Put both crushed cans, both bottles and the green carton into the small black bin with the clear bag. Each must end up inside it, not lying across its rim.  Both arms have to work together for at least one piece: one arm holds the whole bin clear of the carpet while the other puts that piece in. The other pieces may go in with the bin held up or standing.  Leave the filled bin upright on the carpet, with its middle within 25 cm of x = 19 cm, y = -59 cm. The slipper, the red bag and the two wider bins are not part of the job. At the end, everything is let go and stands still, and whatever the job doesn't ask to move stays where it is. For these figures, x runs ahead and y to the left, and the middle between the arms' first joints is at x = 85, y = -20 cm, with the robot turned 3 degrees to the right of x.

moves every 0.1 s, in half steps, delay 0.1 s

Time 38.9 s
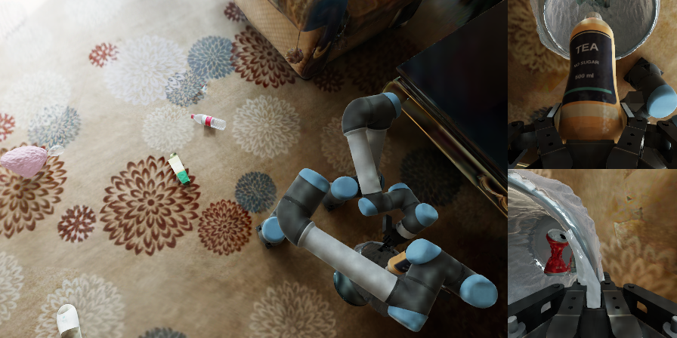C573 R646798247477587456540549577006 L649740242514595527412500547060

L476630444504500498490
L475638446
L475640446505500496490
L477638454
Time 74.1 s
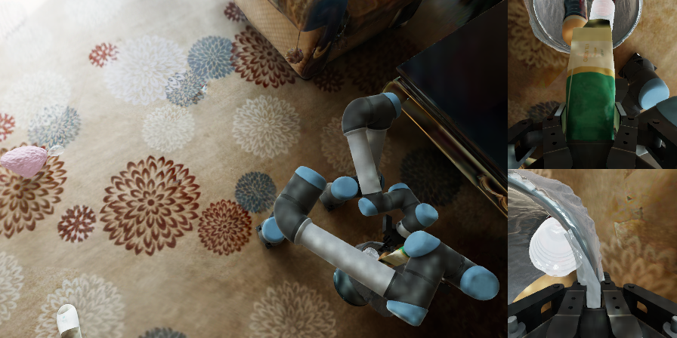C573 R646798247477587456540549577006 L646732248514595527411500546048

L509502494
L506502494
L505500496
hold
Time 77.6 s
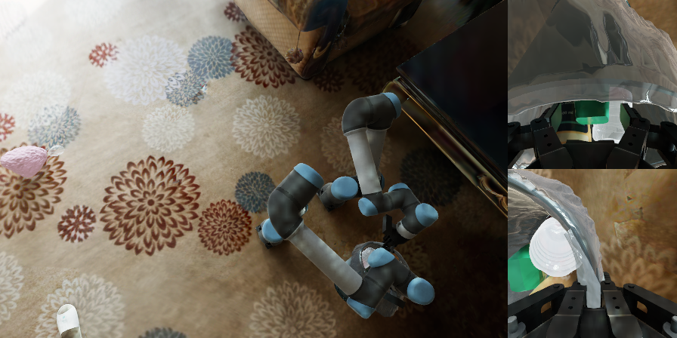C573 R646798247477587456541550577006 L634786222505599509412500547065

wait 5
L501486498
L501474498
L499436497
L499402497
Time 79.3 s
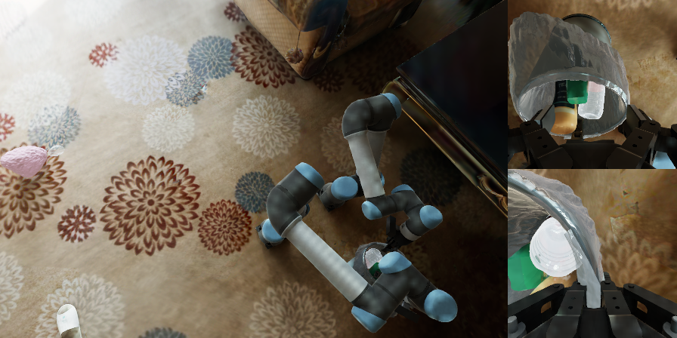C573 R651798246479589459540546579006 L626755218504599510411499546081

R646496477523498491494 L452468474
R651496476524498489494 L470480483
R654498478524498489494 L485488490
R654500478521498490494 L493492493
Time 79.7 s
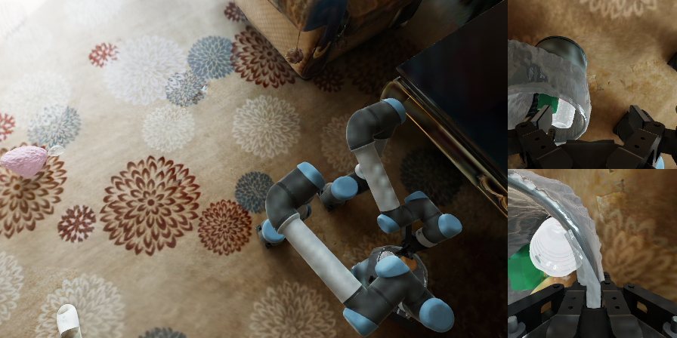C573 R667798243483593467541537583006 L619751215504599510411499546085

R656500479521500490494 L496494495
R656500479521500490494 L499496494
R658498480522502488494 L498496496
R658496480522502488494 L499498497
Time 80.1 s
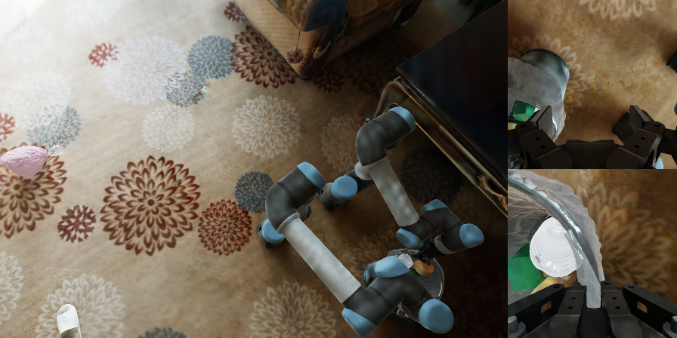C573 R686798240487596475542528586006 L618750214504599510411499546085

R657494482525502487494
R657494482526502486494
R651500483526502486494
R646508484526504486494
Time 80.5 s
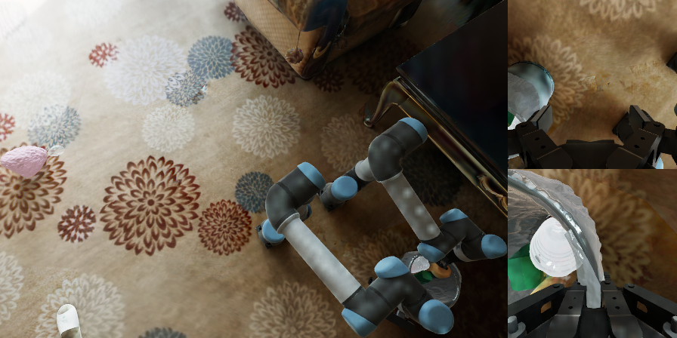C573 R704797238492599485544517588006 L618750214504599510411499546085

R615524488521504490494
R586540491517502492494
R555544495512502496494
R532546499507500497494
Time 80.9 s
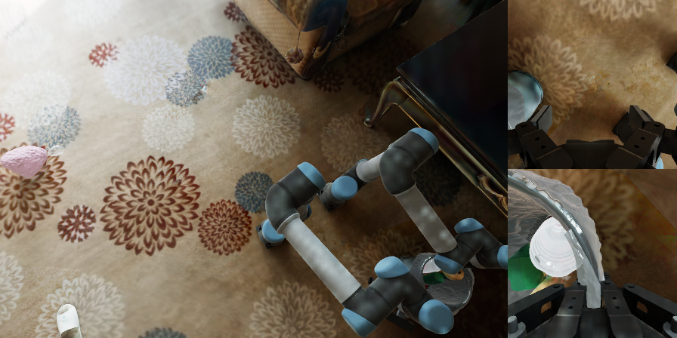C573 R719799236497600494546507589006 L618750214504599510411499546085

R517540499
R509534501
R505526503
R502520504
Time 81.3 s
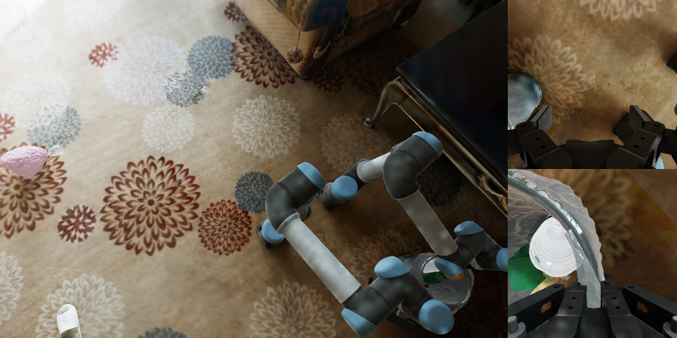C573 R721804235498600495546505589006 L618750214504599509411499547085

R502514504
R501510503
R501508503
R501506503
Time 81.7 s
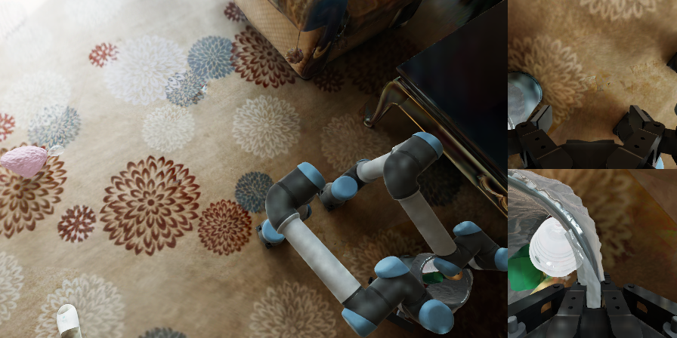C573 R722805235498600495546505589006 L618750214504599509411499547085

R501506503
R501504503
hold
hold
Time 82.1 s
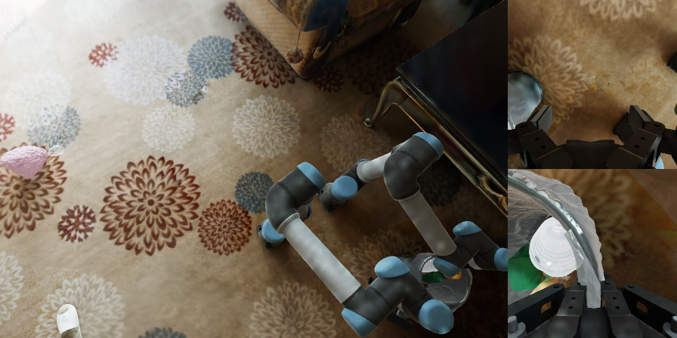C573 R722806236498600496546505589006 L618750214504599509411499546085

R500500500500500500526
R500498500500500500526
R500498500500500500526
R500498500500500500526
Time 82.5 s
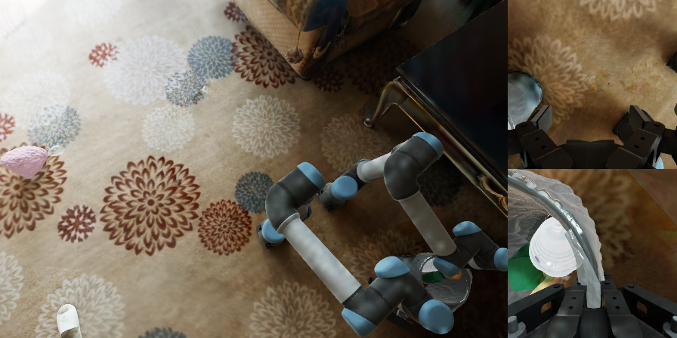C573 R722806236498600496546505589011 L618750214504599510411499546085

R500484500500500500515
R500472500
R500430500
R500394500
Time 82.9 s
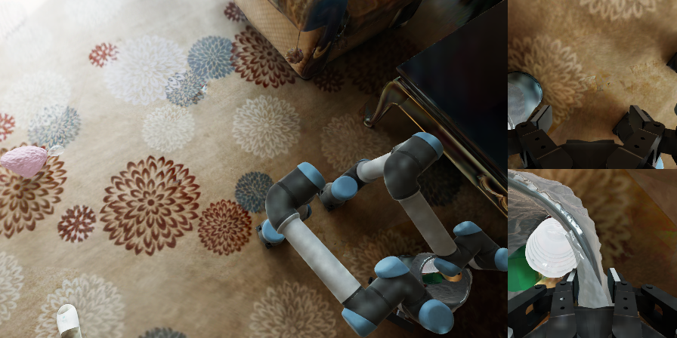C573 R722805236498600496546504589032 L618750214504599510411499546085

R500350500
R500320500
R500318500500500500540
R499326502500500500540
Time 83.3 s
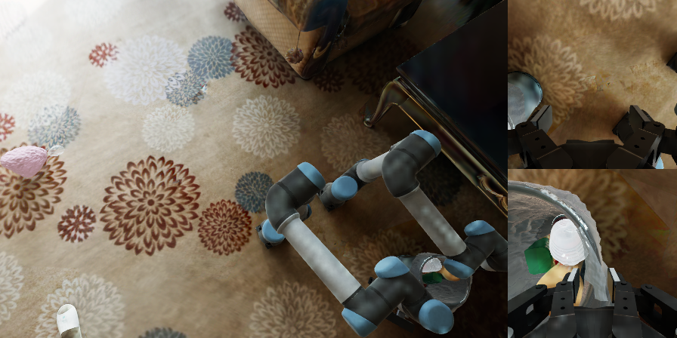C573 R722790236498600496546504589032 L618750214504599510411499546085

R499360502500500500540
R499390502498500499540
R499426502498500499540
R499454502498500499526
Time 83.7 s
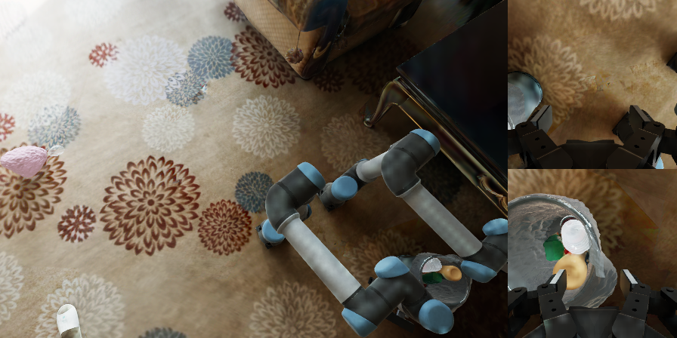C573 R722773236497600497546504589065 L618750214504599510411499546085

R499472502498500499514
R499484502500500500513
R499488502
R497490501
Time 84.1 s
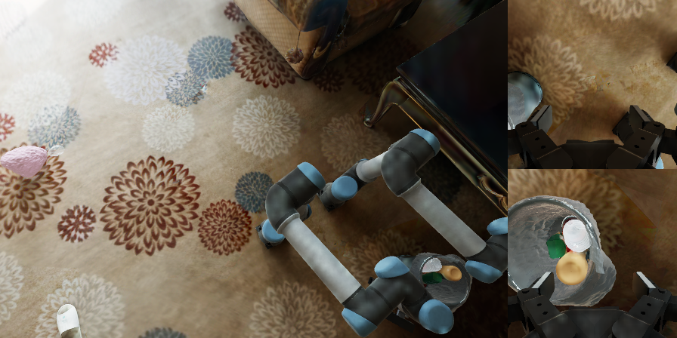C573 R722769236498600496546504589085 L618750214504599510411499546085

R498494499
R500496500
hold
hold
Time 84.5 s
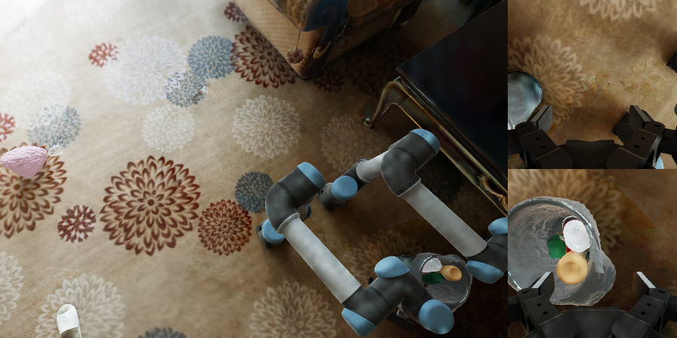C573 R722768236498600497546504589085 L618750214504599510411499546085

hold
hold
hold
hold
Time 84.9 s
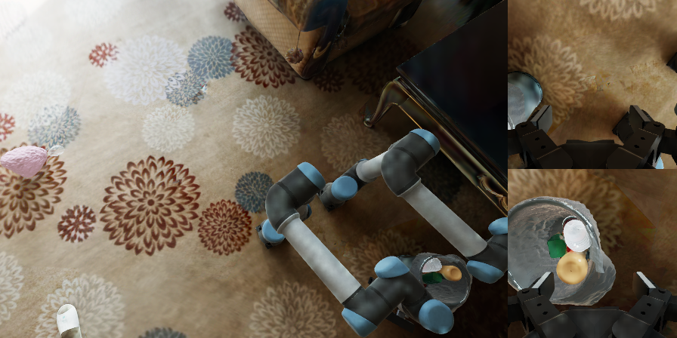C573 R722768236498600496546504589085 L618750214504599510411499546085

hold
hold
hold
hold
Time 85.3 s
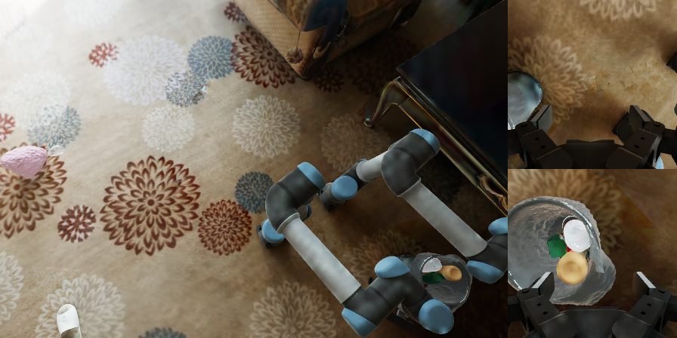C573 R722768236498600496546504589085 L618750214504599510411499546085

hold
hold
hold
hold
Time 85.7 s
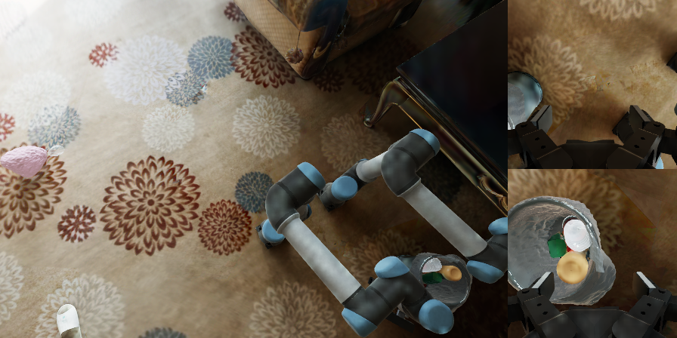C573 R722768236498600496546504589085 L618750214504599510411499546085

done
